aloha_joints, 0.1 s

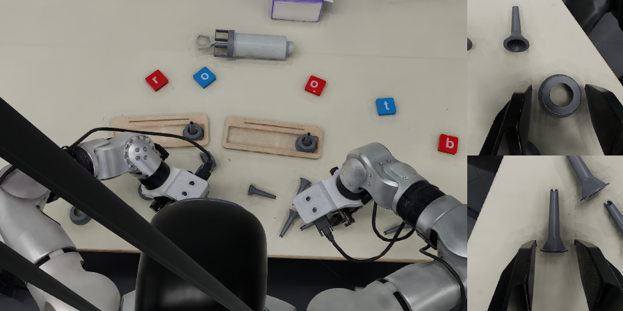R joints -72 -72 87 -3 12 -3 61, 240 -163 17, -14 23 -96, 85 52 0, 32. L joints -80 55 -102 8 -41 -15 -53, 220 50 19, -33 -57 -75, -87 49 1, 44. Camera -77 -31 955, 40 3 -91, 7 -100 0
[-1.389, 0.963, -1.786, 0.140, -0.709, -0.261, -0.921, 0.53, -1.258, -1.261, 1.514, -0.056, 0.206, -0.051, 1.064, 0.39]

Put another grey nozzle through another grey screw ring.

[-1.386, 0.961, -1.793, 0.137, -0.694, -0.258, -0.915, 0.52, -1.258, -1.264, 1.519, -0.058, 0.205, -0.049, 1.063, 0.40]
